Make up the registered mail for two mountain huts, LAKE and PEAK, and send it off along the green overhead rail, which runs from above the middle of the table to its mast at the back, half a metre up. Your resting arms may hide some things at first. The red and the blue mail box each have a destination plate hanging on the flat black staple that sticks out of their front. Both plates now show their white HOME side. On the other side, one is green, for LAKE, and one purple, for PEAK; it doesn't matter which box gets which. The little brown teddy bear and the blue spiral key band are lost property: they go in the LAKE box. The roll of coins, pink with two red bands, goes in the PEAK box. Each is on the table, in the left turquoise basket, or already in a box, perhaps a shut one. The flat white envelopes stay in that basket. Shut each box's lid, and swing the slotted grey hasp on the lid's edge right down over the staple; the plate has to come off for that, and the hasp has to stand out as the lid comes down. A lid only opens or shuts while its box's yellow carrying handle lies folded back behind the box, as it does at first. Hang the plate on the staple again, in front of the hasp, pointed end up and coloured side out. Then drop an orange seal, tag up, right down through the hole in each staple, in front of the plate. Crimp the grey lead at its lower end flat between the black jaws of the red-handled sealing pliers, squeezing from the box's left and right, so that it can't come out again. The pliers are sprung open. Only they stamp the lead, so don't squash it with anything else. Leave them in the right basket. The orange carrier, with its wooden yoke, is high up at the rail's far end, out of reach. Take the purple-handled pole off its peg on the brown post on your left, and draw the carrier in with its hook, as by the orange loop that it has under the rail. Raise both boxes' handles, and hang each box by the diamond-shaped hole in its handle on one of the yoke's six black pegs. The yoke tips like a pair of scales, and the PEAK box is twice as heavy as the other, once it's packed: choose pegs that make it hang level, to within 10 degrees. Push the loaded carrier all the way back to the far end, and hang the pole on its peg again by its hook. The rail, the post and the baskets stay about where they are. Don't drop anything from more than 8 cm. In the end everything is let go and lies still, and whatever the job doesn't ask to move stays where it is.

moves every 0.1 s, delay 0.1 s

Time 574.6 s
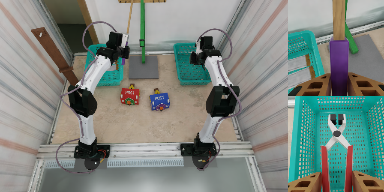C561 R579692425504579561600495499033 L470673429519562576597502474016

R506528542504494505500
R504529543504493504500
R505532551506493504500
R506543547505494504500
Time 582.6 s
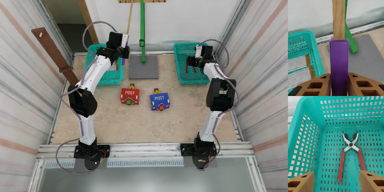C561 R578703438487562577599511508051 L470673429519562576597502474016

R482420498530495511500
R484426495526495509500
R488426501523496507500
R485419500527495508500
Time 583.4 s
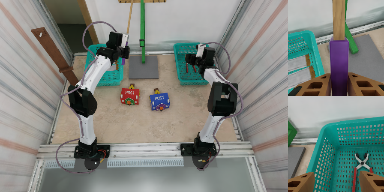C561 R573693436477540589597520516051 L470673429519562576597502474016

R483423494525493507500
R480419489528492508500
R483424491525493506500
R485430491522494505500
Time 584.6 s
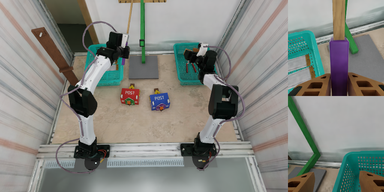C561 R566678434464509593591525533051 L470673429519562576597502474016

R479428481523490504500
R476422477527488505500
R479430479523490504500
R476425475526488504500
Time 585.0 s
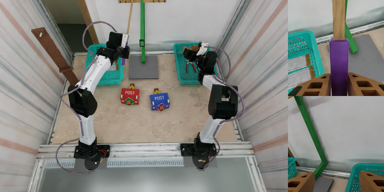C561 R563671433458496591588524541051 L470673429519562576597502474016

R479434478522490503500
R476430475525487504500
R473428472528485504500
R477436475524487503500
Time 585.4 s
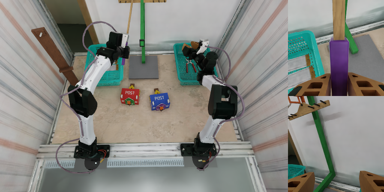C561 R558659430451479584583518553051 L470673429519562576597502474016

R475436475525486503500
R473436475526484502500
R470431474529482502500
R476438475524485501500
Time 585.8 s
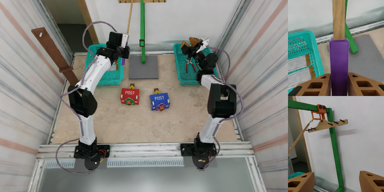C561 R554652428443467575577511563051 L470673429519562576597502474016

R483449477518490501500
R489460480513493501500
R491466484510495501500
R492469486509496500500
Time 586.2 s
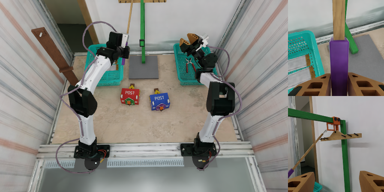C561 R551646425439460568572505569051 L470673429519562576597502474016

R492471488508497500500
R493474489507497500500
R495480491505498501500
R498486493
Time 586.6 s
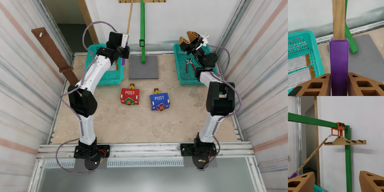C561 R549641423437456564570502571051 L470673429519562576597502474016

R500490495
R501491495
R501492496
R500492496
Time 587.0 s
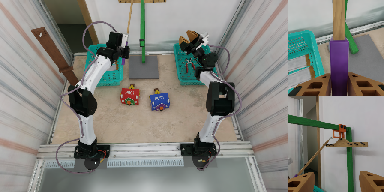C561 R549640422437455563570502572051 L470673429519562576597502474016

R500495497
R501498499
hold
R501502502
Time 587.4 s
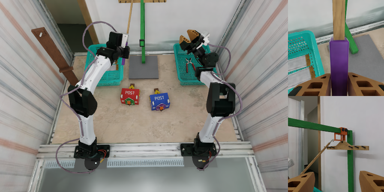C561 R549639422436454562570501572051 L470673429519562576597502474016

R501502502
R501502502
R501502502
R501502502
R501502502
R501502502
R500502502
R500502502
R500502502 L504498501
R500502501 L507495502
R500502501 L510493503501499499490
R501502501 L513492504
R501502501 L514496503
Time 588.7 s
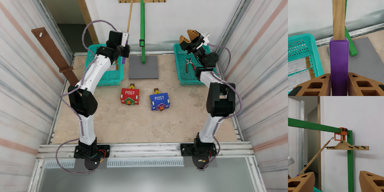C561 R549639422436454562570501572051 L472669429520559578596502474016

R500502501 L513500504
R500502501 L508504502497498501490
R500502501 L503507500496498501490
L500509499496498501490
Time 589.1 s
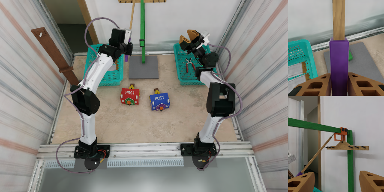C561 R549639422436454562570501572051 L475667430521558578596501473016

R500501501 L500508500497498501490
R500501501 L500507501498498501490
L500507501498498502490
L500506501498498502490
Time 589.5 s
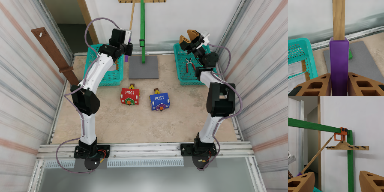C561 R549639422436454562570501572051 L475668430521559578597501474016

L501504500
L501502499
hold
hold
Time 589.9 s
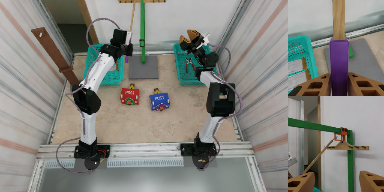C561 R549638422437454562570501572051 L475670430519561577597502475016

R501501501 L500498500
L500498500
L500498501
hold
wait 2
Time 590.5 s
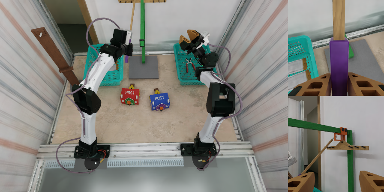C561 R549639422437454563570501571051 L475669430519561577597502475016

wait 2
R501509496494504496500 L504501500
R501518492488508492500 L509501500
R501525486483511488500 L512502500
R500522482483512486500 L514503499
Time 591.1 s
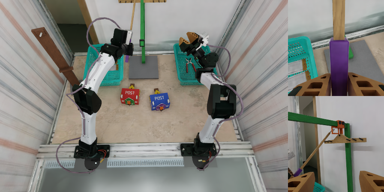C561 R549644421438465570574506567051 L477669431519560578597502475016

R500523483483513485500 L513504499
R500532486481513485500 L512503500
R501541489479514485500 L508501500
R502545489477514484500 L504501500
